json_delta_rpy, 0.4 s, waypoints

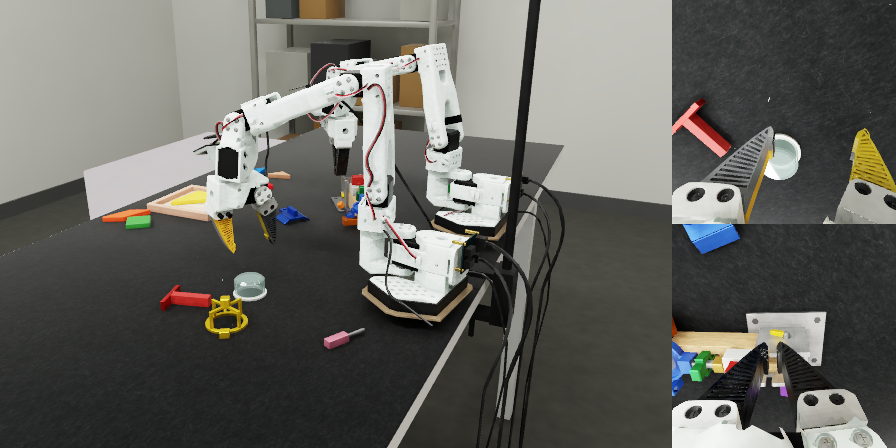R 223 -169 65, 1 1 -100, 60 -80 0, 0. L 195 148 49, 9 2 -100, -46 -89 -6, 46. Camera -224 738 340, 42 -84 -35, -89 -45 0

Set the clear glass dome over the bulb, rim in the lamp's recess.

{"right": {"position": {"x": 0.0, "y": 0.1, "z": 0.2}}, "left": {"position": {"x": -32.0, "y": 42.3, "z": -7.1}, "rotation": {"roll": -0.7, "pitch": 3.9, "yaw": 2.9}, "grip": 0.43}}
